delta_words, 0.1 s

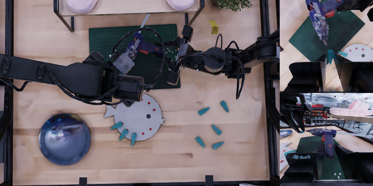R 50 768 179, -93 22 30, 31 -3 95, 26. L -65 752 95, 19 95 24, 72 3 -70, 15. Camera 844, 0 100 6, 100 0 0

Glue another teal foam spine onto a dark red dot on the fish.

R close 26 L right 1 down 8 near 10 cw 10 tipleft 3 close 6
